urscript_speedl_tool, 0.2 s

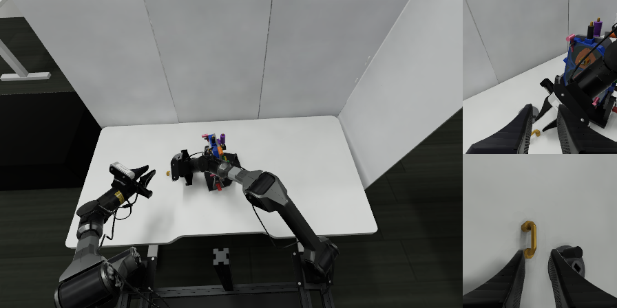R -251 911 536, -69 66 28, -13 -50 86, 23. L -299 733 426, 47 32 82, 84 12 -53, 23. Camera 970, -2 83 56, 100 2 0

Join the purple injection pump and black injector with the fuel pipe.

speedl(in_tool([0.002, -0.002, 0.000, 0.00, 0.00, 0.00]), a=5) # right
rq_move(199) # right
speedl(in_tool([0.000, 0.000, 0.000, 0.00, 0.00, 0.00]), a=5) # left
rq_move(196) # left
